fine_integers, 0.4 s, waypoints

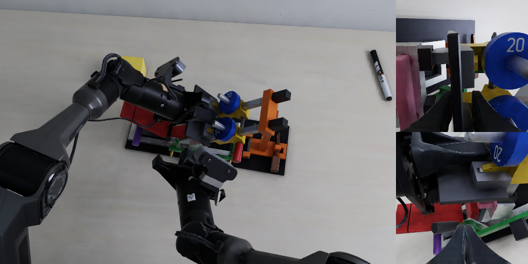R 306 40 134, 86 21 -47, -15 -77 -62, 0. L 396 11 129, 2 -77 -63, -5 -63 77, 20. Camera -1 -14 951, 40 4 -91, 10 -99 0
30632,3992,13366,-22447,6248,-12168,0,39591,1061,12891,22573,-485,525,1958

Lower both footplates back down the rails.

30632,3993,13365,-22448,6248,-12168,0,39893,2635,11588,22698,-304,576,1890
